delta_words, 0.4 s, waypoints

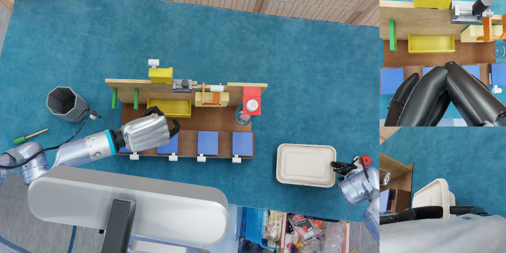R 433 995 63, -38 65 66, 83 55 -6, 7, tips -10 97 100, -33 106 139, -35 76 91, -47 74 74, -60 69 60. L -74 814 158, 18 91 37, 98 -17 -6, 60, tips 12 86 131, 30 131 150, 31 83 91, 43 85 73, 56 79 58. Camera 1107, 0 98 17, 100 0 0

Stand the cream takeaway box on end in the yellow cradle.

R left 46 up 36 away 13 tipaway 7 ccw 20 tipright 14 close 7t500500500 L left 12 up 88 away 62 tipaway 3 ccw 1 tipleft 6 close 9t499502498i500497500
